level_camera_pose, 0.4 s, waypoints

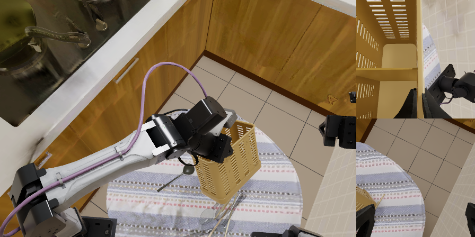R 393 552 211, 6 89 45, 100 -2 -9, 90. L 131 631 182, 70 72 0, 63 -62 -47, 4. Camera 854, 0 92 40, 100 0 0
R598638303506589545600498491090 L533658296570572500563438453004

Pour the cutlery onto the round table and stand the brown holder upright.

L537660301564573525561471426000
